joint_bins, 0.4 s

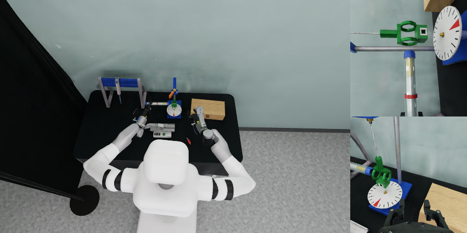R joints 19 40 -38 -106 48 21 -18, 546 -110 179, 87 39 -31, 41 -91 0, 36. L joints -27 42 50 -87 37 18 9, 600 182 152, 96 -27 -10, -11 0 -99, 24. Camera -157 -39 1333, 49 3 -87, 8 -100 1

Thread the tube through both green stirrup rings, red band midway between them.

169 92 108 155 123 150 141 129 128 128 128 128 128 128 128 18
